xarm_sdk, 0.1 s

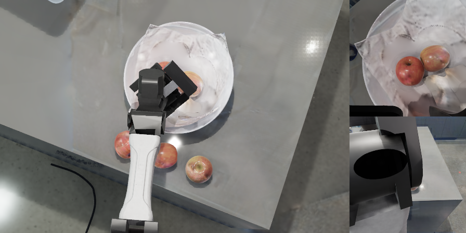R 477 146 165, 66 6 -75, -35 -86 -38, 73. Camera 169 -31 1301, 23 8 -97, 35 -94 0
arm.set_servo_cartesian([476.9, 146.5, 164.9, -153.1, -32.7, -37.7])
arm.set_gripper_position(840)

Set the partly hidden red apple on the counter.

arm.set_servo_cartesian([495.8, 142.6, 143.2, -153.6, -31.8, -40.4])
arm.set_gripper_position(850)
